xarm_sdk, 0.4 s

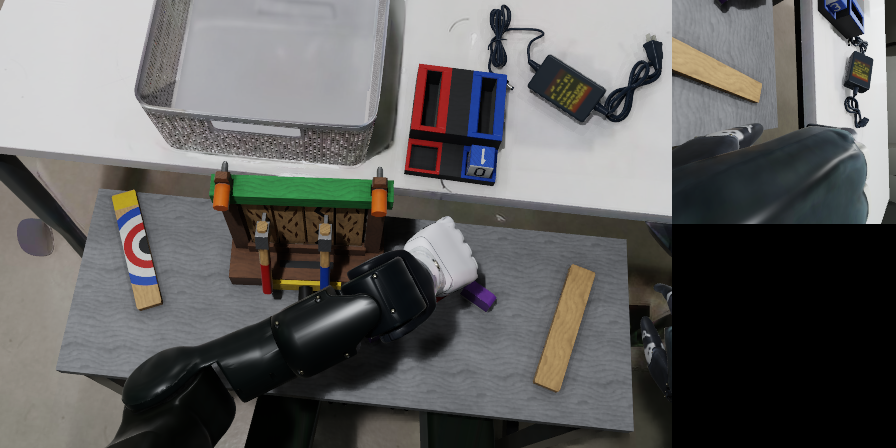R 398 -299 39, 73 38 -56, 63 -6 78, 38, tips -29 82 168, -31 140 177, -32 98 117, -51 101 113, -69 103 108. L 421 -46 -18, 8 21 -98, 61 -79 -12, 30, tips -12 96 169, -14 144 179, 0 104 118, 20 108 119, 38 109 119. Camera 150 50 875, 36 3 -93, 8 -100 0
right.set_servo_cartesian([398.0, -298.9, 39.1, 126.0, -16.2, 105.8])
right.set_gripper_position(336)
right.move_thumb(-29.3, 82.0, 168.0)
right.move_index(-31.3, 140.4, 177.2)
right.move_middle(-32.5, 97.8, 116.8)
right.move_ring(-51.2, 100.5, 112.9)
right.move_little(-68.8, 102.9, 107.6)
left.set_servo_cartesian([420.7, -45.9, -18.2, -173.0, -10.6, 36.3])
left.set_gripper_position(265)
left.move_thumb(-12.3, 95.7, 168.7)
left.move_index(-13.9, 144.2, 178.5)
left.move_middle(0.2, 104.3, 117.6)
left.move_ring(19.8, 107.6, 119.2)
left.move_little(37.6, 109.4, 119.4)

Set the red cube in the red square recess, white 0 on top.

right.set_servo_cartesian([398.0, -298.9, 39.1, 126.1, -16.1, 105.8])
right.set_gripper_position(403)
right.move_thumb(-29.3, 82.6, 167.9)
right.move_index(-31.3, 139.5, 177.1)
left.set_servo_cartesian([464.0, -49.9, 13.0, -182.3, -27.5, 24.9])
left.set_gripper_position(0)
left.move_thumb(-12.3, 95.6, 168.8)
